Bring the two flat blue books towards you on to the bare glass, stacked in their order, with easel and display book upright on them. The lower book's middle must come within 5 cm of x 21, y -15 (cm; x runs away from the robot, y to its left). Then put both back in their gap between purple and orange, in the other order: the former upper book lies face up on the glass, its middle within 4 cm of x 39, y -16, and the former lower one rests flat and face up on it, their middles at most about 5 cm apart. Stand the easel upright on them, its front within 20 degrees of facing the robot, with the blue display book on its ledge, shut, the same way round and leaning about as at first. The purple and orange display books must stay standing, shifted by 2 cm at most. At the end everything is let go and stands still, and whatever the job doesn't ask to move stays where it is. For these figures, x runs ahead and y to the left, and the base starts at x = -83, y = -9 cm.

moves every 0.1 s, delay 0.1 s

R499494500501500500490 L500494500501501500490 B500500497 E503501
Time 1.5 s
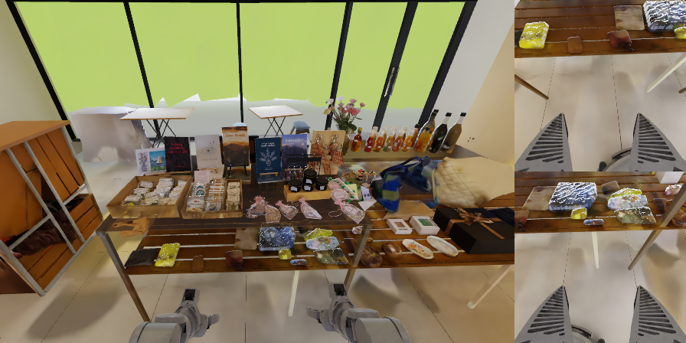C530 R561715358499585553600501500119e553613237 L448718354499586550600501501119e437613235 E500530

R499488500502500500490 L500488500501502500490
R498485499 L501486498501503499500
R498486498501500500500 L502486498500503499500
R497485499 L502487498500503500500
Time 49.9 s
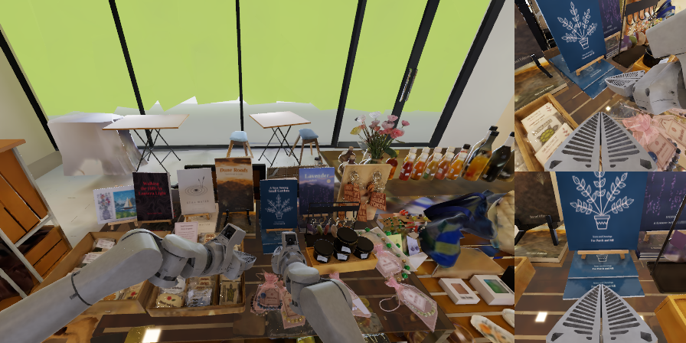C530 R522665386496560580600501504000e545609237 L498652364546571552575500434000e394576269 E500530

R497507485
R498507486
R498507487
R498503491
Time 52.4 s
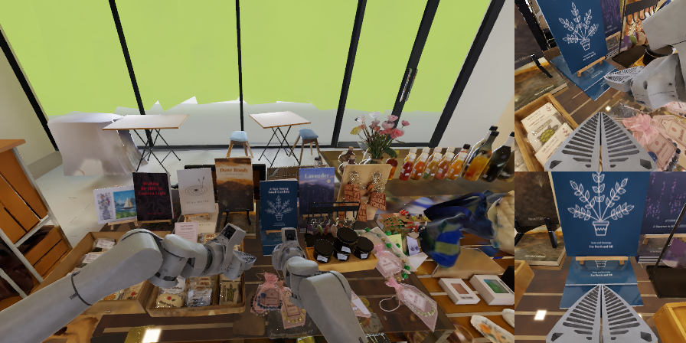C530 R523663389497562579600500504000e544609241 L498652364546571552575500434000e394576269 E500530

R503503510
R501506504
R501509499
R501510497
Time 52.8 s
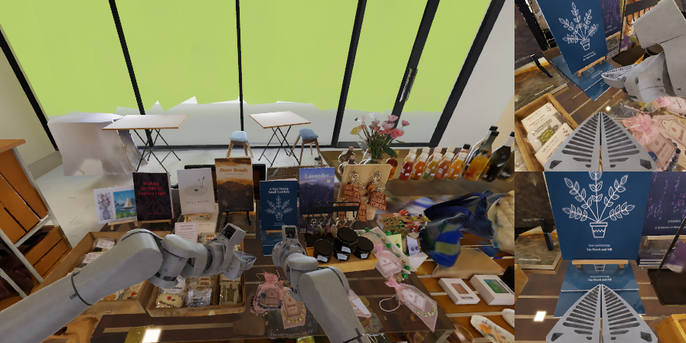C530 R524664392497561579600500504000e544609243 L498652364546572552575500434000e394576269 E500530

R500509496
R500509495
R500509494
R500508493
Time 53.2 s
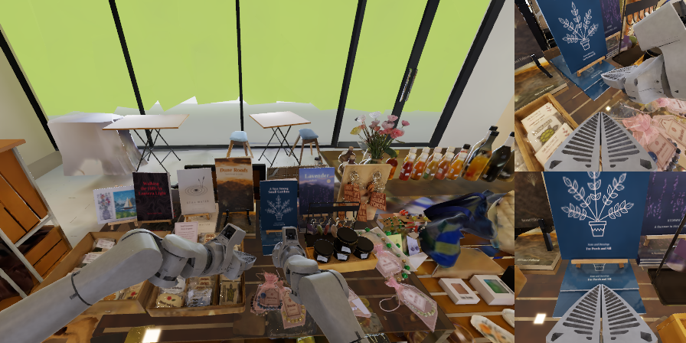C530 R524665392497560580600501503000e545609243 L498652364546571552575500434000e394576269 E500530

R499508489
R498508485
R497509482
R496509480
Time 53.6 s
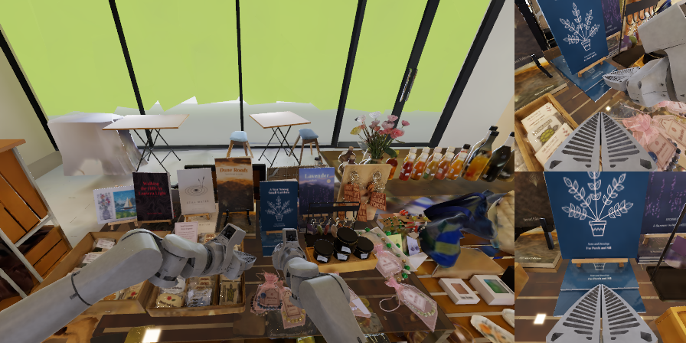C530 R524665390497560580600501503000e545609240 L498652364546571552575500434000e394576269 E500530

R495508479
R495509479
R497509485
R497508485
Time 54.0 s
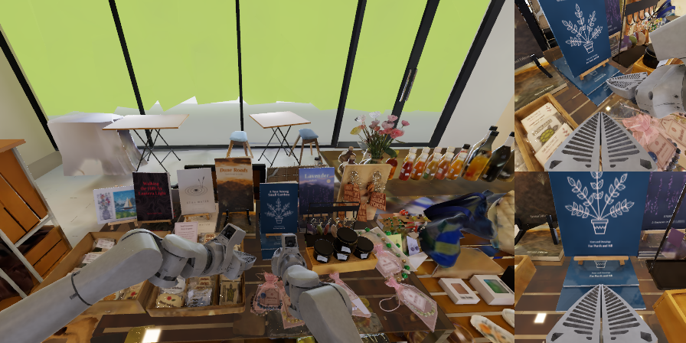C530 R522665385497560580600501503000e545609235 L498652364546571552575500434000e394576269 E500530

R496508483
R496508484
R497509485
R497508485
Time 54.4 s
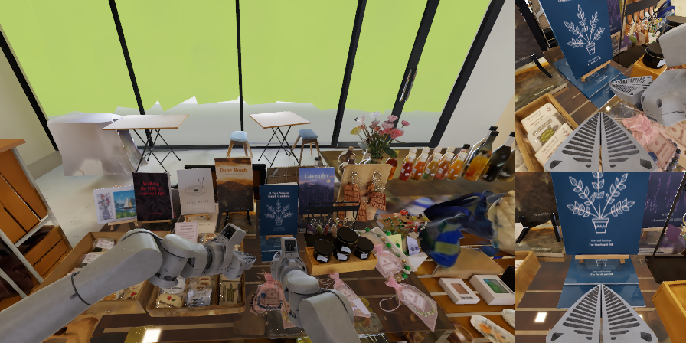C530 R522665381497560580600501503000e545608232 L498652364546571552575500434000e394576269 E500530

R496508485
R497509487
R497508488
R497508487
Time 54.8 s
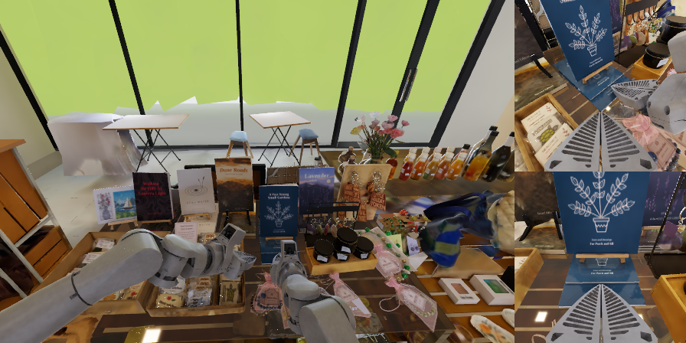C530 R521665379497560580600501503000e545608229 L498652364546571552575500434000e394576269 E500530

R497508487
R497509489
R498504493
R498500495
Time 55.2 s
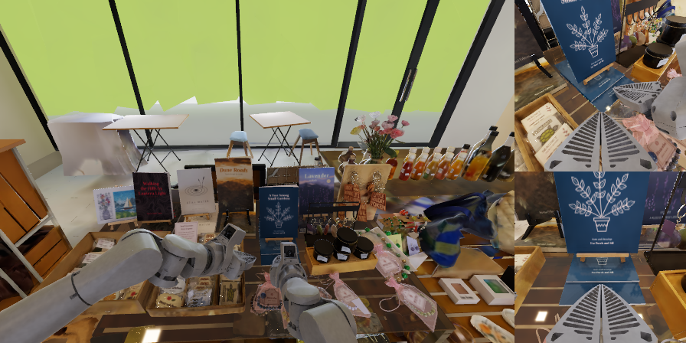C530 R521665377497560580600501503000e545608228 L498652364546571552575500434000e394576269 E500530

R498496497
R498493500
R498493501
R498497500
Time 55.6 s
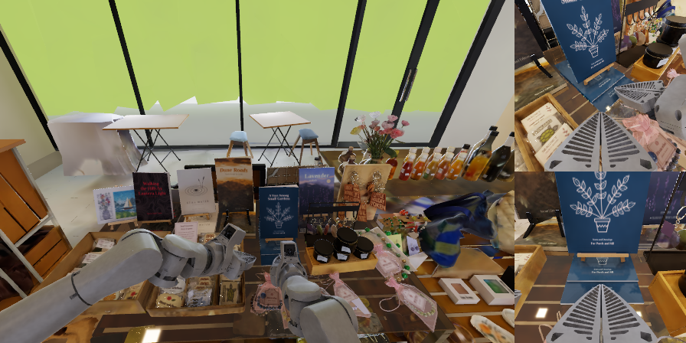C530 R521664376497561579600500504000e545608228 L498652364546571552575500434000e394576269 E500530

hold
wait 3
R503499503
R508499507
R514498510500501500500
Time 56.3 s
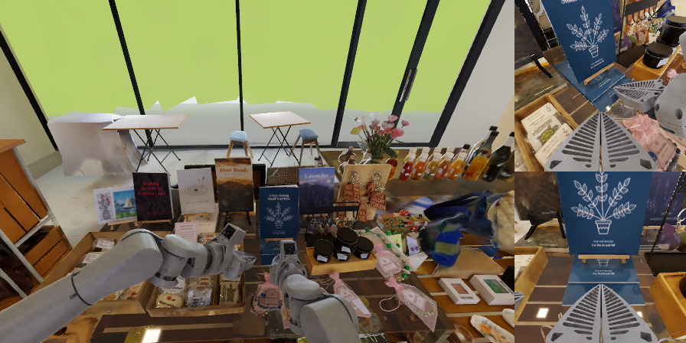C530 R521663376497561579600500504000e545608229 L498652364546571552575500434000e394576269 E500530

R511499507
R510501507
R512504509
R512504508
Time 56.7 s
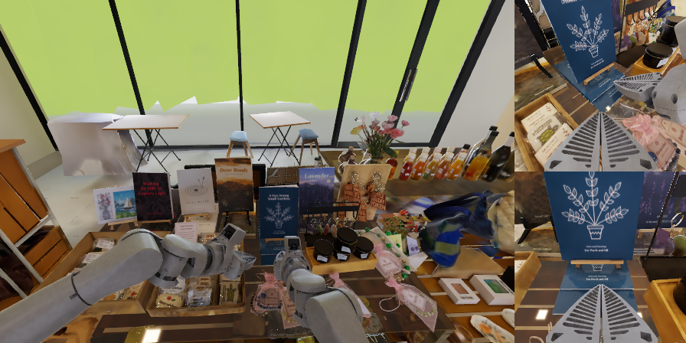C530 R524662380497561579600501503000e546609231 L498652364546571552575500434000e394576269 E500530

R507505504
R504508501
R503509499
R503510497
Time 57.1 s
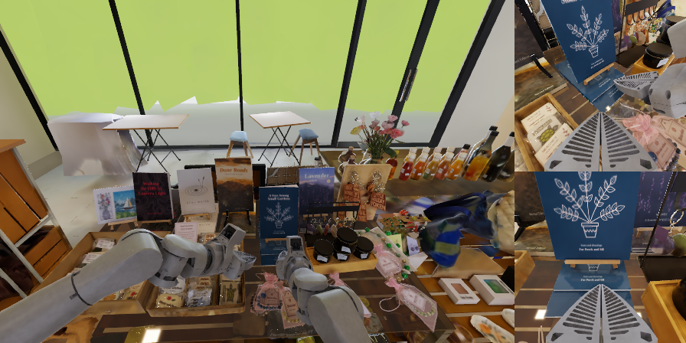C530 R526664381497561579600500503000e547609232 L498652364546571552575500434000e394576269 E500530

R503509496
R502509496
R502509495
R502508494
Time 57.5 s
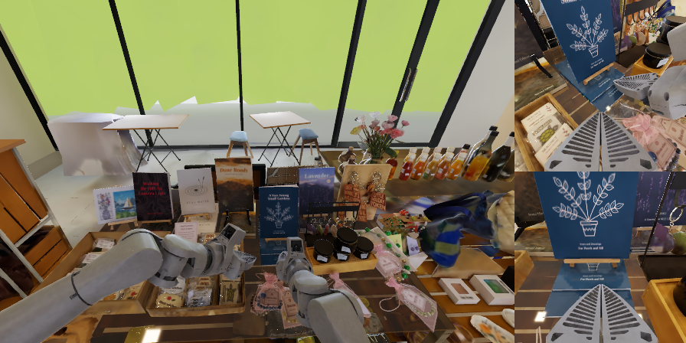C530 R526665381497560580600501503000e547609232 L498652364546571552575500434000e394576269 E500530

R501508490
R499508486
R498508483
R497508483
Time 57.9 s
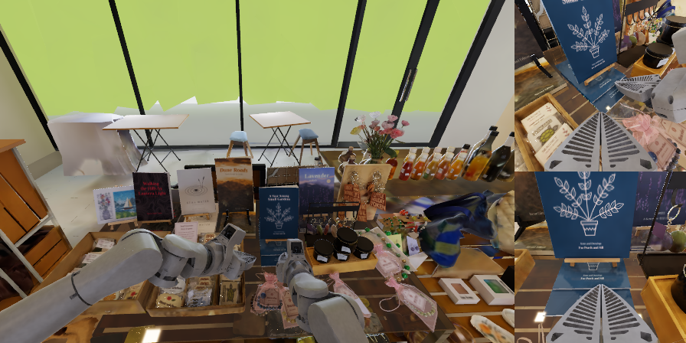C530 R526665379497560580600501503000e547609230 L498652364546571552575500434000e394576269 E500530

R498508484
R498509485
R498508485
R497508485
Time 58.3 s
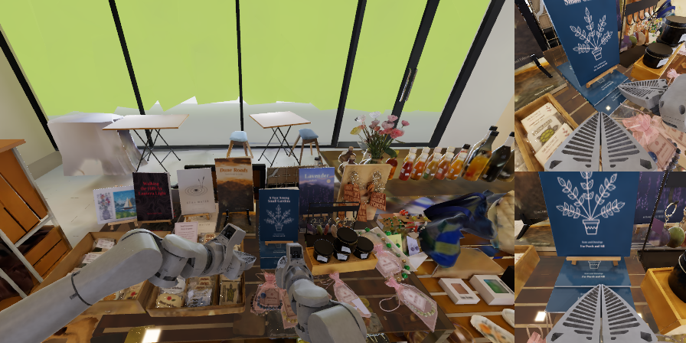C530 R525665375497560580600501502000e547608226 L498652364546571552575500434000e394576269 E500530

R497509486
R498508487
R498508487
R498509488
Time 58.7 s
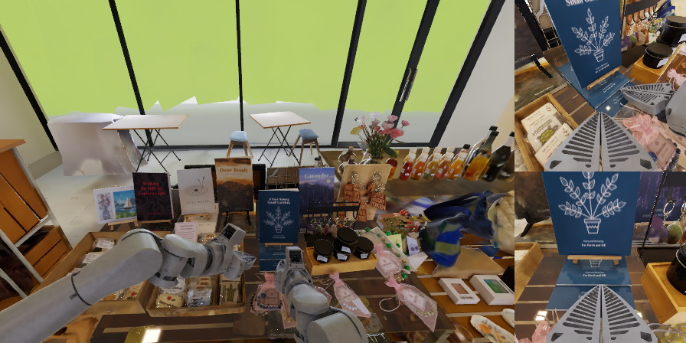C530 R524665372497560580600501502000e547608223 L498652364546571552575500434000e394576269 E500530

R499508490
R500504493
R500500495
R500496498
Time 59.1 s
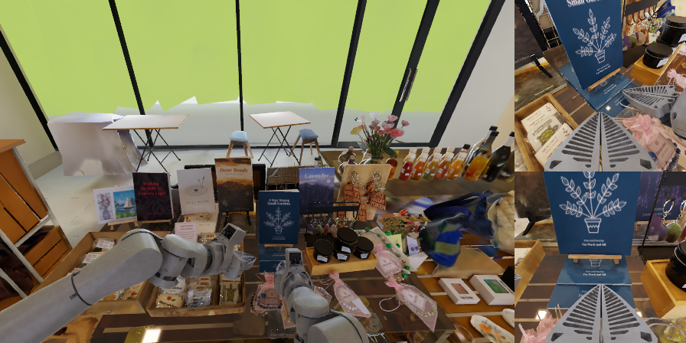C530 R524665370497560580600501503000e547607222 L498652364546571552575500434000e394576269 E500530

R500493500
R500493502
R500497501
hold
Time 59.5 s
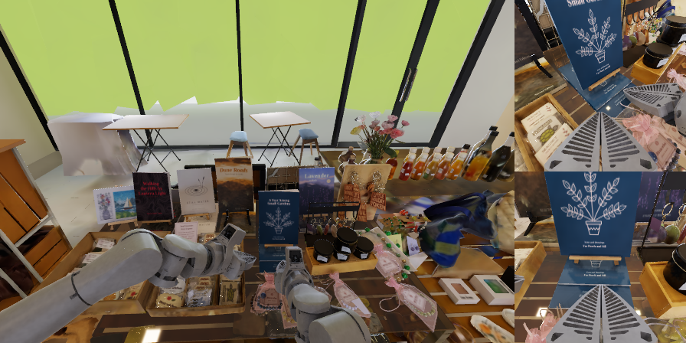C530 R524663370497561579600500503000e547607222 L498652364546571552575500434000e394576270 E500530

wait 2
R501500501502501500518 L504504502
R501500501503501500518 L509507504
R500502499503500500513 L511507507
L507503506
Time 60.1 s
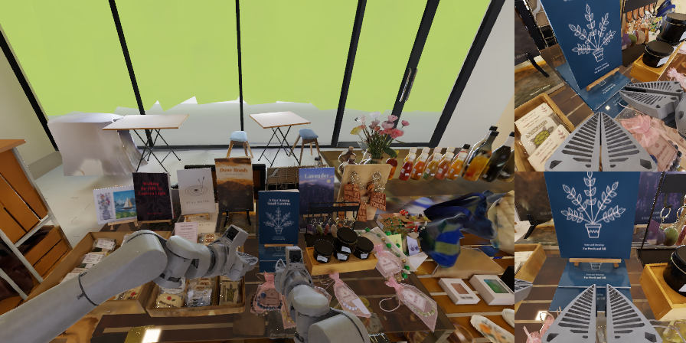C530 R524663371498559581600501502016e547607221 L501654365546572552575499434000e395578271 E500530

R500502499503500499519 L506504506
R500501500504501499519 L507507505
R501502500503501500510 L509507506
R501502500502500500500 L508505505
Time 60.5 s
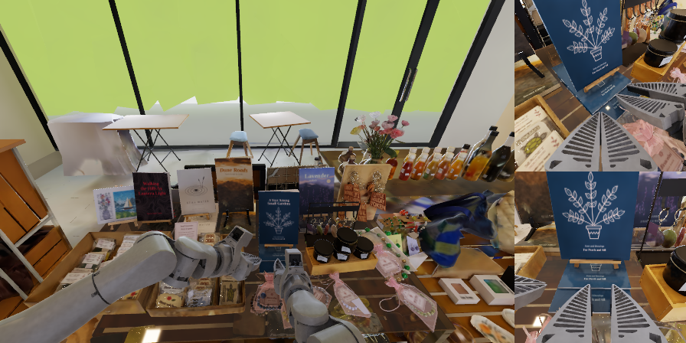C530 R524662371498556583600500502034e548607219 L503657367546572552575500434000e398580273 E500530

R501502499503500500519 L507504505
R501502499503500500518 L506505504
R500502499502500499509 L506505504
R500501500502500499500 L505505503
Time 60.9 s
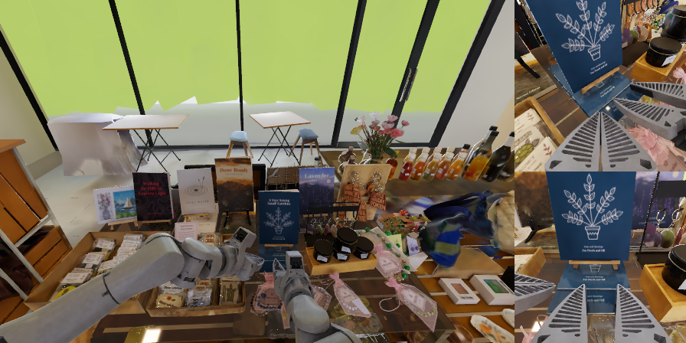C530 R524663371498553585600500502052e549607218 L506660368546572552575500434000e401582275 E500530

L505504503
R501501499502500500500 L504504503
R500501499503500500519 L503504502
R500501499503500500519 L501504501
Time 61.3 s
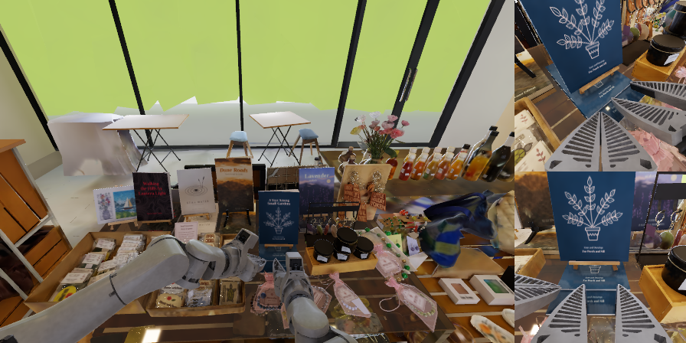C530 R524663372499551586600500501056e550607217 L507662369546572552575500434000e402583275 E500530

R500501500503500500510 L501504500
L501504500
R499500500502500500500 L501504500
R499499501503500500500 L501504499
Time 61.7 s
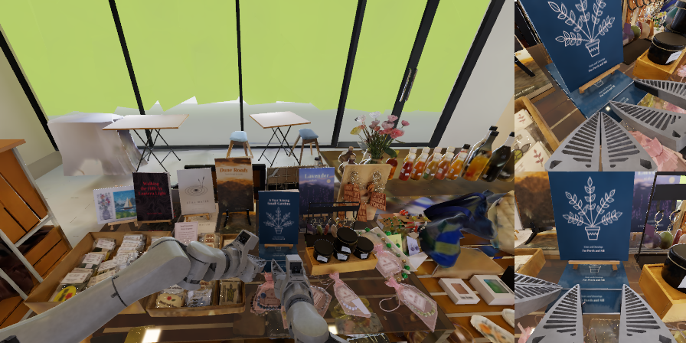C530 R524663372499549587600500501070e550607216 L507663370546572552575500434000e402583275 E500530

R500501500 L500503499
R500502499 L500503499
R500502499 L500504499
R500502500 L500503499
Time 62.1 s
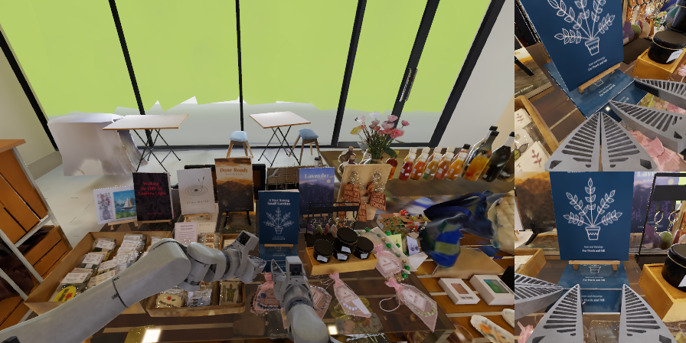C530 R524663372499547588600500501070e551606216 L507664370546571552575500434000e402583275 E500530

R500502500 L500503498
R500502500 L500503498
R500502500 L499504498
L499503499
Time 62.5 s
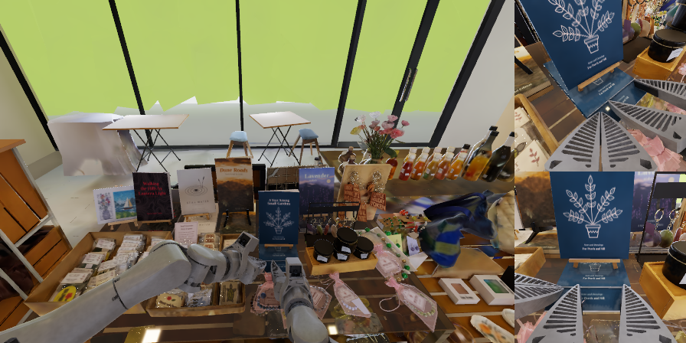C530 R524664371499547588600500501070e551606216 L507665369546571552575500434000e402584275 E500530

R500502500 L499503499
R500503500 L499503499
R500504500 L499504499
R500503499 L499504499
